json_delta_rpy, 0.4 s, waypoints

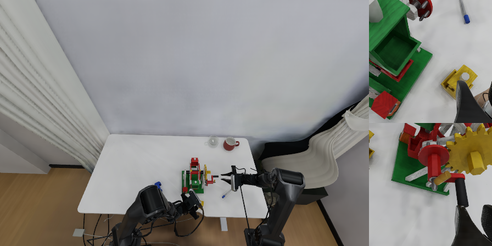R 322 -195 157, 31 77 -56, 86 3 51, 19. L 183 -28 125, 38 -61 -69, -84 -54 2, 24. Camera -63 62 1103, 66 -1 -75, 1 -100 2

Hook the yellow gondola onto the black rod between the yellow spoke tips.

{"left": {"position": {"x": -8.0, "y": 5.1, "z": -12.2}, "rotation": {"roll": 1.5, "pitch": 0.0, "yaw": -0.5}, "grip": 0.25}}
